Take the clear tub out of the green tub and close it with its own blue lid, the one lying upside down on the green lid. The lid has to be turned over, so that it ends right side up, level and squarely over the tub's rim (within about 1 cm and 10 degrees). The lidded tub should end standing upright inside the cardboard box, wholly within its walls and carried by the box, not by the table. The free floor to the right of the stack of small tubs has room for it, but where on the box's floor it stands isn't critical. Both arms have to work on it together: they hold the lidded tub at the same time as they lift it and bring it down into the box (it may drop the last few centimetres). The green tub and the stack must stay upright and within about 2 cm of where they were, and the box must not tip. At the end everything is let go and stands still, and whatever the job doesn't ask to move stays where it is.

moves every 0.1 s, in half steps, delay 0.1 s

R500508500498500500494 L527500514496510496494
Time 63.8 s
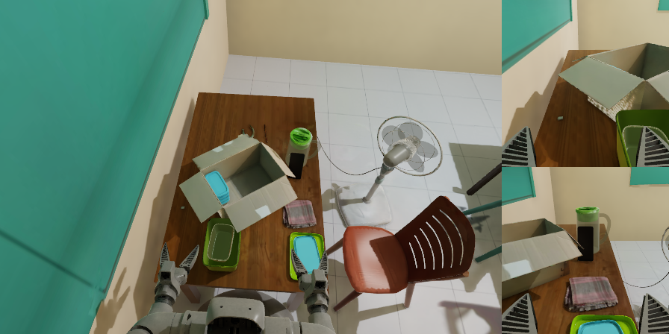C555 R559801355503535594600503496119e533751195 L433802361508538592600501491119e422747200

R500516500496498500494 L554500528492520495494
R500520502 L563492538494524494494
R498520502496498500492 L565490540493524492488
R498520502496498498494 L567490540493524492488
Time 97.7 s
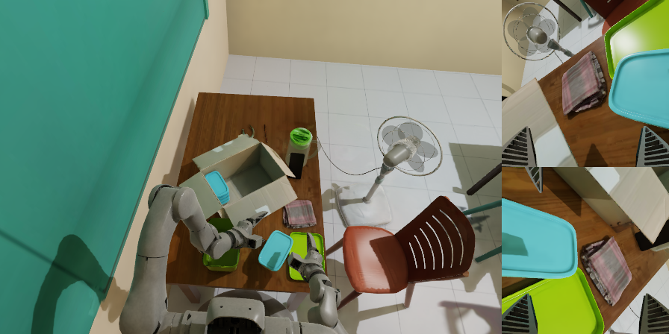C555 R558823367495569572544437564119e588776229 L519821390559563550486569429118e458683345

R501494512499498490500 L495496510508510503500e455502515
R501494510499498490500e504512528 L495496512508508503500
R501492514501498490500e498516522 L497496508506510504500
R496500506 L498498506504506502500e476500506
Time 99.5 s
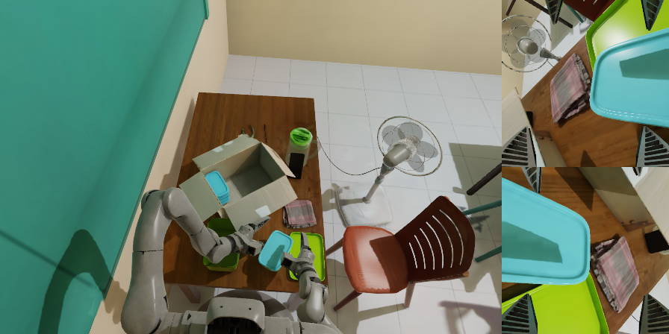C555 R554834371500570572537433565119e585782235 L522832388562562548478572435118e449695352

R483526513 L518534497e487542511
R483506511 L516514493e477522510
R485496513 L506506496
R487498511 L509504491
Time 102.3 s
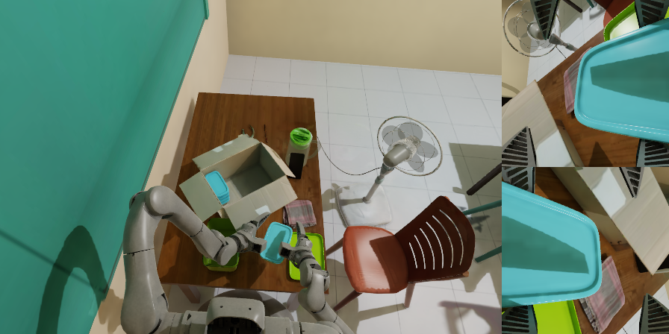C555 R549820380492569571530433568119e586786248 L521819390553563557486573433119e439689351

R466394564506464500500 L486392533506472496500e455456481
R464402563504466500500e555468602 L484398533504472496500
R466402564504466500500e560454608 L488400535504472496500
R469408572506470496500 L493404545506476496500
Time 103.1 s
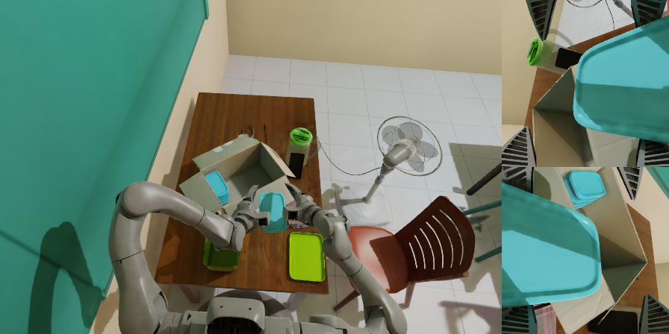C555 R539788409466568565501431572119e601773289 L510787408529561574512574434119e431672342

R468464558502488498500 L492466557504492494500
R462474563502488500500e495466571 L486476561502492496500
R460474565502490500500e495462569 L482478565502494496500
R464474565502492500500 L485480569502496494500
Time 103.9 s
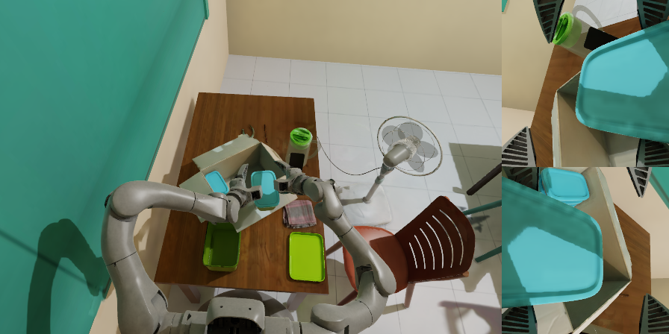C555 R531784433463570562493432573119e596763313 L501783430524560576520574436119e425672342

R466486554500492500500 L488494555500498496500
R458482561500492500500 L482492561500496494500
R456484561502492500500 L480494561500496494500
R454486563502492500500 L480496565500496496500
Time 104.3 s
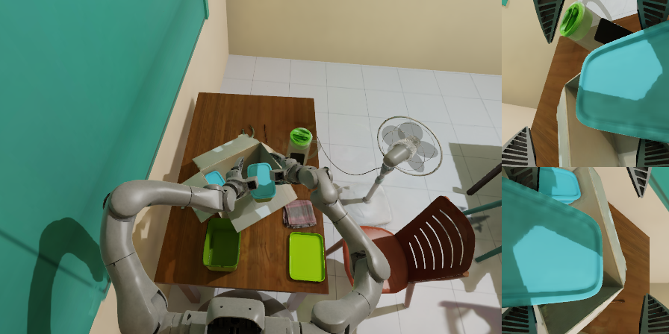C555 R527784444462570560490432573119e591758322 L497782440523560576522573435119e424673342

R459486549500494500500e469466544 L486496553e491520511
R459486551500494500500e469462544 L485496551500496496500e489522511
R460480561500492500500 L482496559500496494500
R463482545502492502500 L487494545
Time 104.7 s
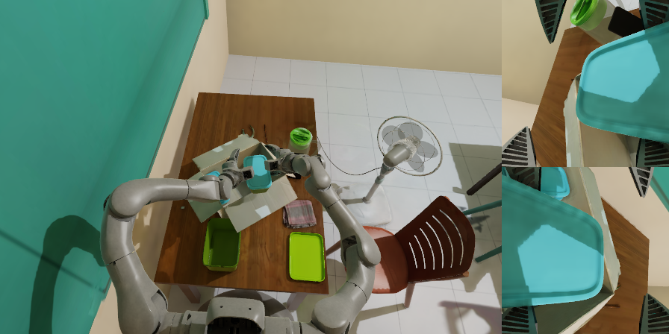C555 R522784456462572558487433573119e584752331 L492782451522561576525572436119e422677344

R461488543502494502500 L487500545500496498500
R457500551500494500500 L484504553
R458506553500492500500 L484516553500498496500
R459514547500492500500 L487526547
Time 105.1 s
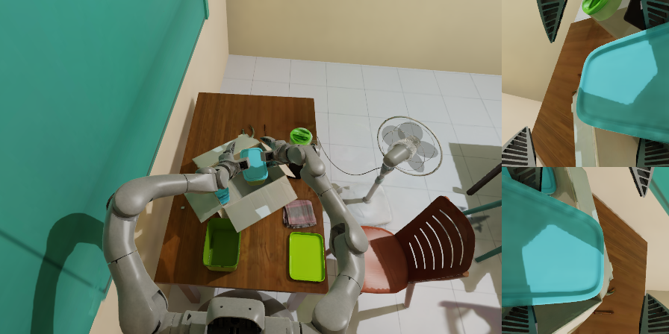C555 R518784467461572557485433573119e574747338 L488783461521561577527572436119e423680346

R466536530 L494548530500498498500
R471552518 L497564520
R478566505 L505574508e502560524
R480574497 L506574502e497562520
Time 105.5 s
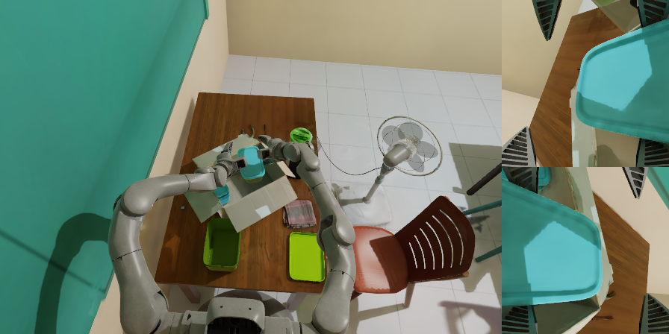C555 R515792474460572557484433573119e565745342 L485793467520560577529572436119e425687350

R479560491 L504562498
R481560489 L506558498
R485570493 L510562501
R485554491 L510546499
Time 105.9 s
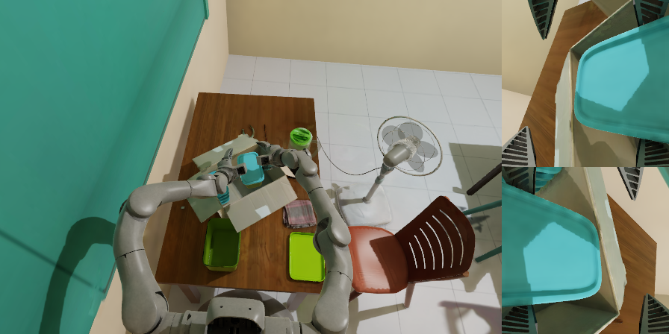C555 R515804474460572557484433572119e562749341 L485806468520561577529571436119e425697353

R483546489 L510542495
R485546491 L510540497
R485546489 L510540495
R483536491 L510532499e500532504
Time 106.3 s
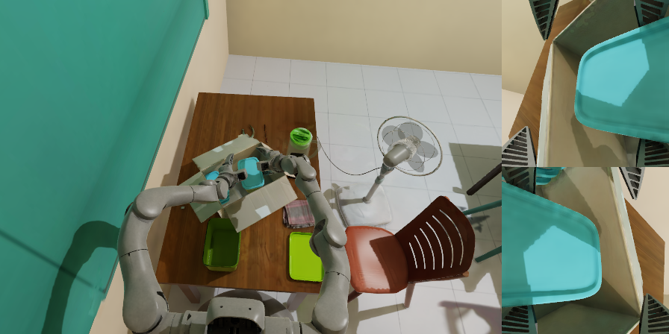C555 R515814473460572557484433573119e560751340 L485815467520561577529571436119e427703354

R483532491 L508528499e498530504
R481528489 L504526498
R481524491 L506518500
R485516493 L508506503
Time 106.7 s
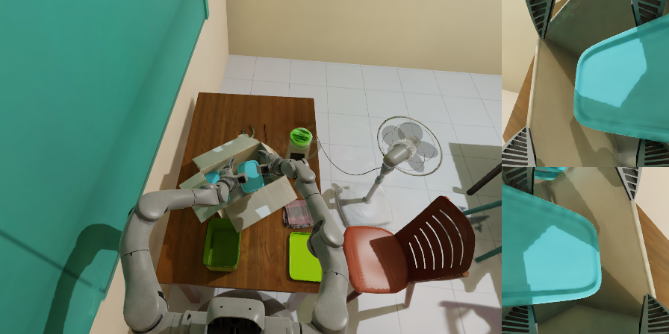C555 R515819473460572557484433573119e558752340 L485821466520561577529571436119e427708355

R486514495 L508504503
R484514495 L508504503
R484510495 L508506503
R482506497 L508506503
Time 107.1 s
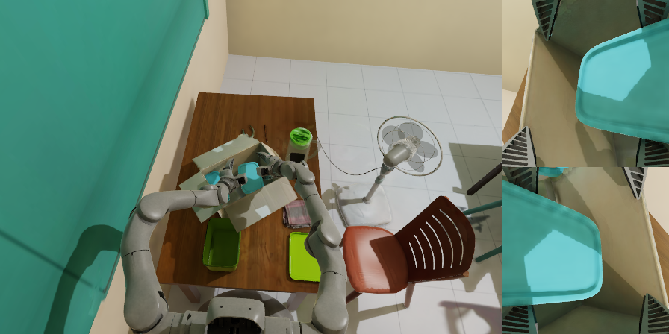C555 R515822473460572557484434573119e556753340 L485823467520561577529571436119e428710355

R482508499 L508506503
R482506499 L508506503
R482500497 L508502501
R482496497 L510500499
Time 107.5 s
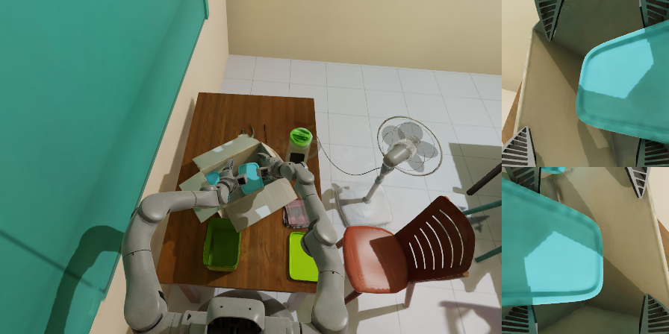C555 R515824473460572557484434573119e553752341 L485825467520561577529571436119e428711356

R484496497 L510498499
R484496497 L510496501
R482496497 L508496501
R484496497 L508496501
R484496497 L510496501
R486496497 L510496501
R486496497 L510496499
R486496497 L512496499
R486498497 L512496499
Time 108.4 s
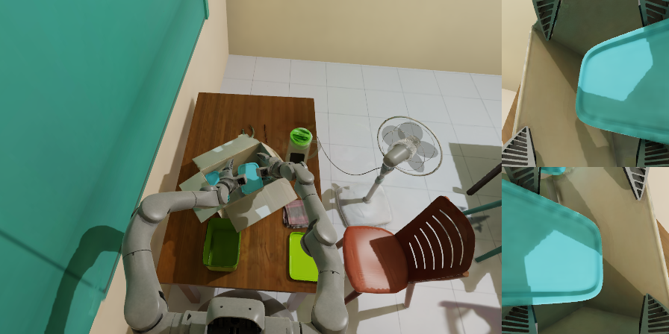C555 R514824473460572557483434573119e553752341 L485825467520561577529571436119e429712356

R488498497 L512496499
R488498497 L512496499
R488500497 L512496499
R488500497 L512496499
R488496497 L512496499
R488496497 L512496499
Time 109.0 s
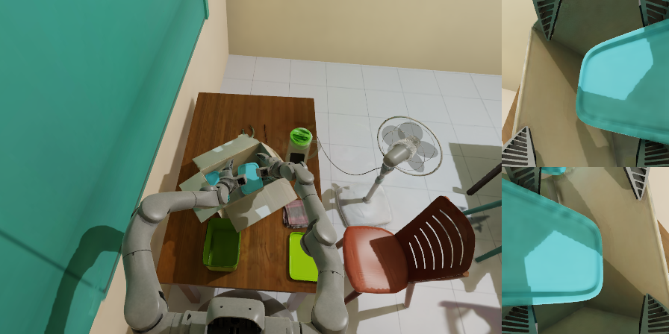C555 R514824473460572557483434573119e553752341 L485825467520561577529571436119e429712356

R490498497 L512496499
R490502497 L512496499
R490502497 L512496499
R490500497 L512496499
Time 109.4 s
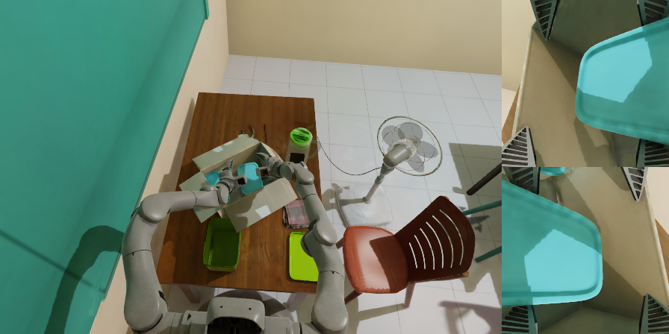C555 R514824473460572557483434573119e553752341 L485825467520561577529571436119e429712356

R490498497 L512496499
R488498497 L512496499
R490498497 L512496499
R490500497 L512496499
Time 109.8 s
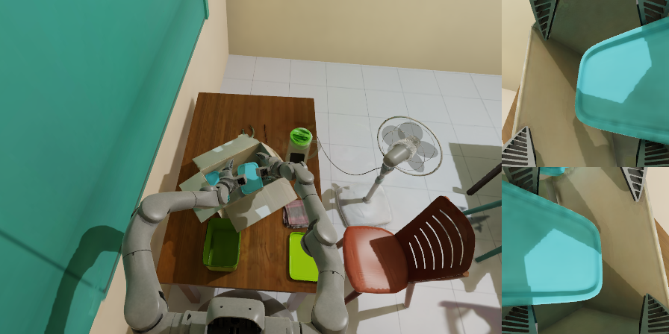C555 R514824473460572557483433573119e553752341 L485825467520561577529571436119e429712356

R490502497 L512496499
R490502497 L512496499
R490498497 L512496499
R490496499 L512496499
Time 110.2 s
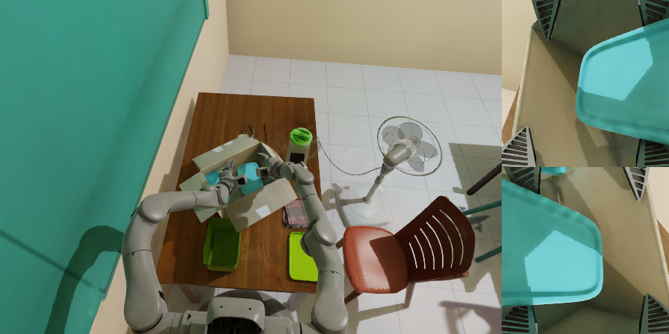C555 R514824473460572557483434573119e553752341 L485825467520561577529571436119e429712356

R490498497 L512496499
R490498497 L512496499
R490500497 L512496499
R490502497 L512496499
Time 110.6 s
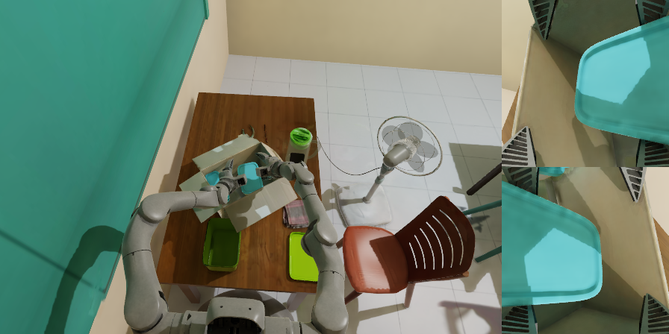C555 R514823473460572557483433573119e553752341 L485825467520561577529571436119e429712356

R490502497 L512496499
R490500497 L512494501
R490498497 L512496501
R490498497 L512496499
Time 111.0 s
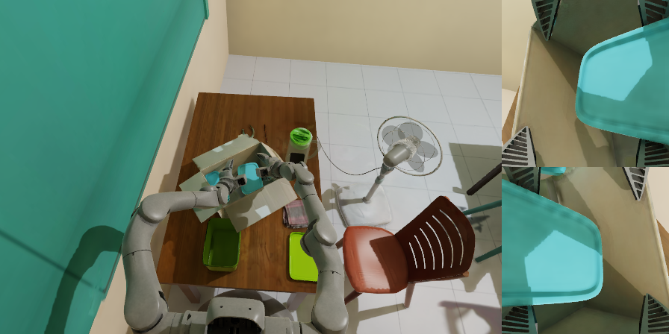C555 R514824473460572557483434573119e553752341 L485825467520561577529571436119e429712356

R490500497 L512496499
R490502497 L512496499
R492502497 L512496499
R490500497 L512496499
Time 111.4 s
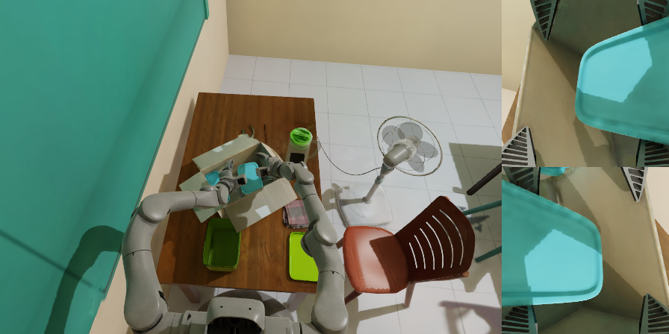C555 R514824473460572557483433573119e553752341 L485825467520561577529571436119e429712356

R490500497 L512496499
R490498497 L512496499
R496498498 L506496498
R504500500 L502496498502504500500
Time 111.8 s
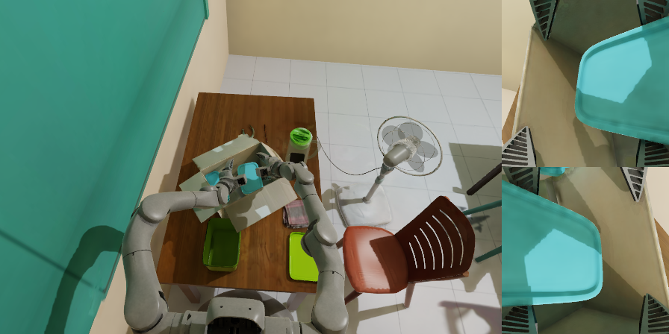C555 R514824473460572556483434573119e553751341 L485825467520561577529571436119e428711356

R508498501 L494494500502504502500
R510494503 L486494501502502504500
R514496503 L482496499500502504500
R516496503 L480498499500502504500
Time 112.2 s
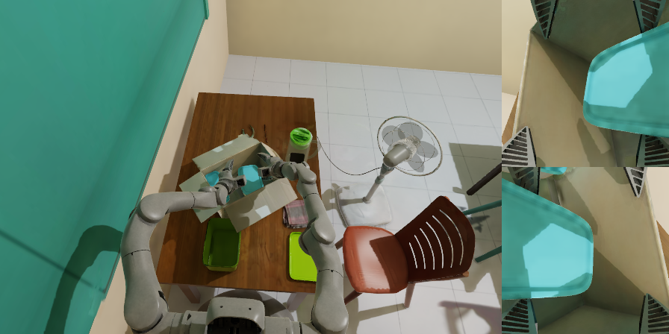C555 R516824473459572556483433573119e551750341 L484825466521561577526572436119e427711355

R512494503 L484494501
R506492504 L492492501
R511472509 L490472499
R517454515 L484454495
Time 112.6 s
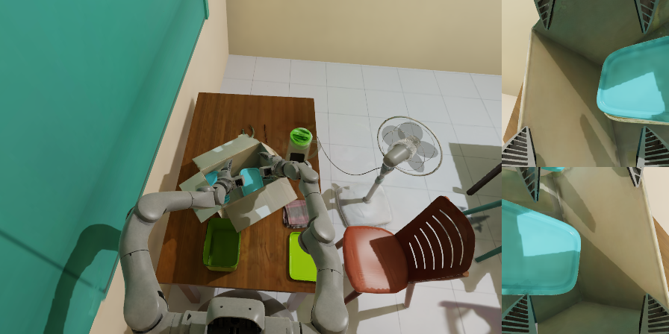C555 R518821473459572556483433572119e551747342 L483822466522561577525573436119e425707355

R523436516 L478434498
R523426516 L478422500
R519406513 L478406505e458448479
R513394507 L477394510e456446475
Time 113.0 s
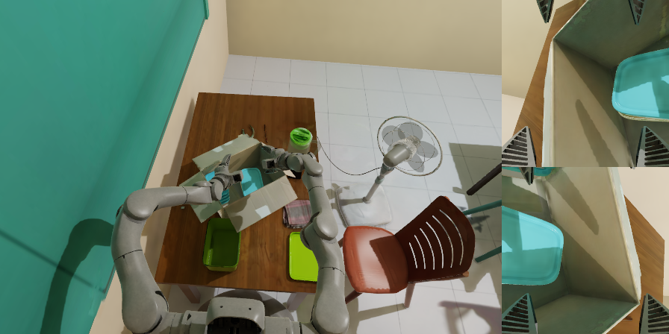C555 R520810475459572556483434573119e553743344 L481810465522561576524572435119e421700353

R508428505 L479434509
R514480503e532510494 L488474507
R514512497 L494496502
R510510497 L494498502
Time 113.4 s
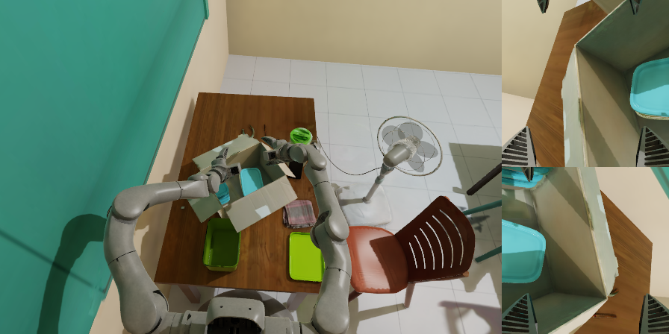C555 R521797477458571556483433572119e559741344 L479799465521561577525573436119e416694350

R508506499 L494498502
R508506499 L494498502
R506504500 L496498502
hold
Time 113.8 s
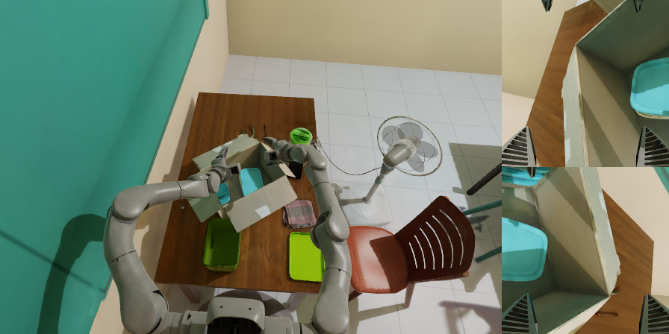C555 R521798476459572556483433572119e559742344 L479799466521561577525573436119e416694350

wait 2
R494526498505494488500
R484550499510488475500
R476560498512486471500
R472558496512486471500
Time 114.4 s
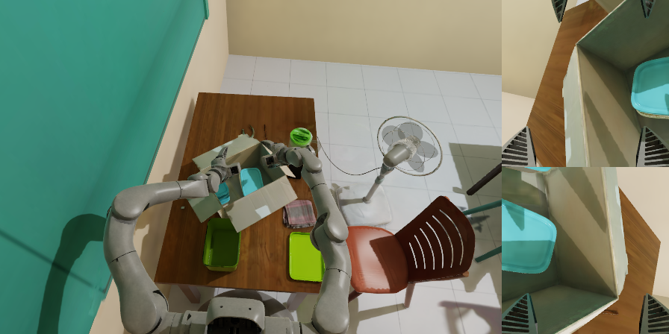C555 R521805476465574558471433568119e560745343 L479799466521561577525573436119e416694350

R468558496512486473500
R468560496512486473500
R472554496509488479500
R476548496505492486500
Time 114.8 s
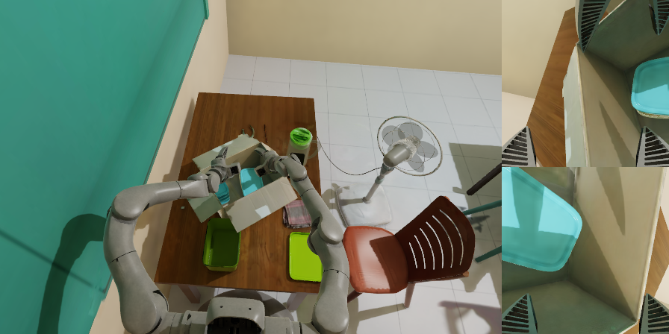C555 R517817476475575561452435559119e558750341 L479799466521561577525573436119e416694350

R484544495504496494500
R486540495
R494542494
R492540495
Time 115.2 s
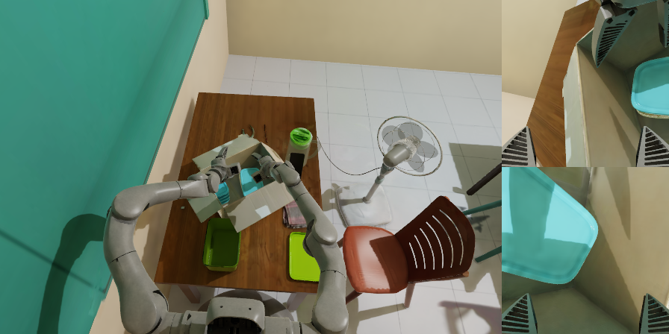C555 R515825476477574563448436557119e555753340 L479799466521561577525573436119e416694350

R485526493
R481510493
R482500497502498502500
R482498501506498502500
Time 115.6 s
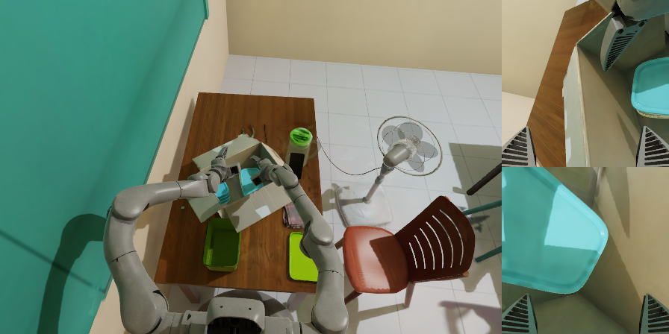C555 R514829475476574562448436556119e553754339 L479799466521561577525573436119e416694350

R488498503506500502500
R490498503506500502500
R490498503
R492500503502500502500
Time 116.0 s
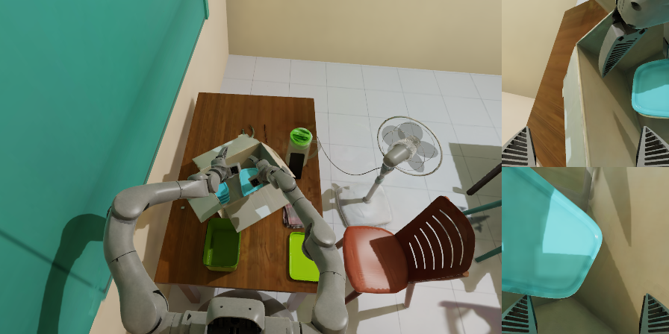C555 R512829475476572565448434554119e555756338 L479799466521561577525573436119e416694350

R496496502
R498496502
R506474502
R514452503
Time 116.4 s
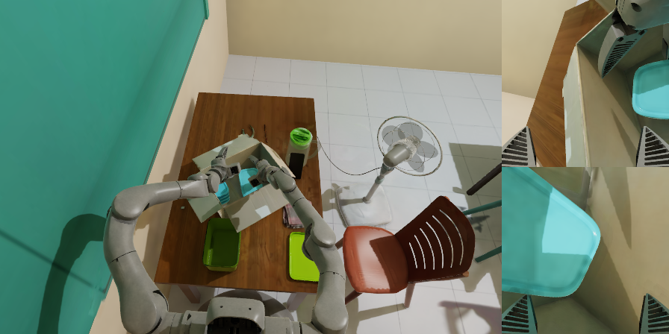C555 R511828475475571565448433553119e556756338 L479799466521561577525573436119e416694350

R517426507
R515410507
R513404507
R513404507
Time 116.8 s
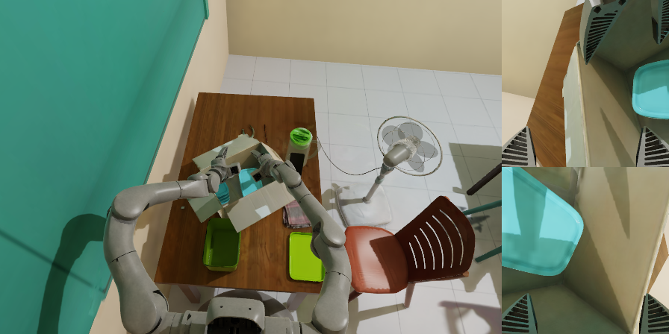C555 R514815476475572565448433554119e562753339 L479799466521561577525573436119e416694350

R513402507
R511400507e513474509
R504436506e504486506
R496482500
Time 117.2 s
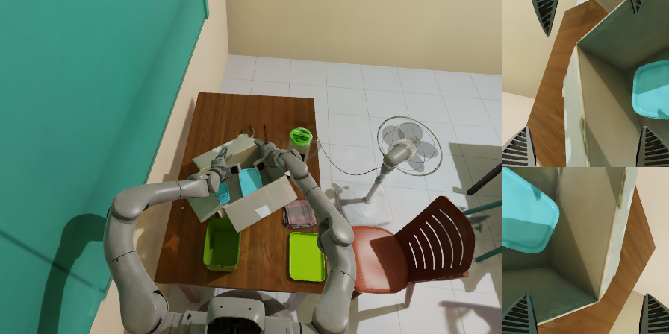C555 R517798477475571566449433554119e566747341 L479799466521561577525573436119e416694350

R496498498
R496498500
R496496500
R496496500
R496496500
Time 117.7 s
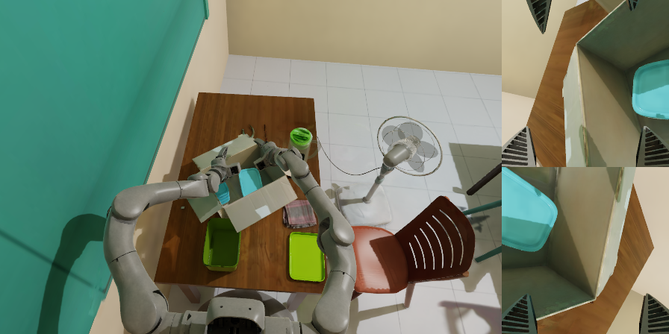C555 R517797477475571566449433554119e566747341 L479799466521561577525573436119e416694350

R496498500
hold
hold
hold
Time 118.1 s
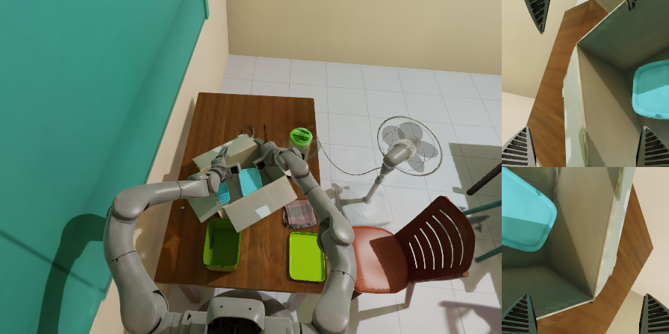C555 R517796477475571566449433553119e566747341 L479799466521561577525573436119e416694350

hold
hold
hold
hold
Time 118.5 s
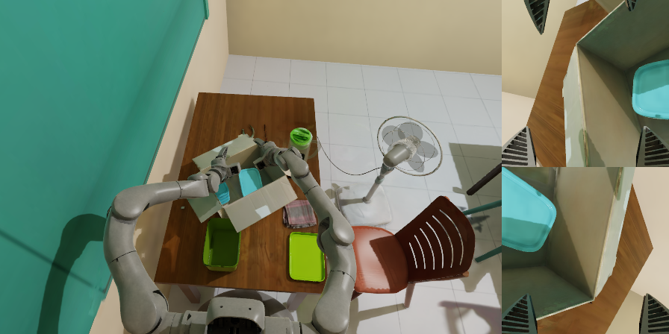C555 R517796477475571566449433553119e566747341 L479799466521561577525573436119e416694350

hold
hold
hold
hold
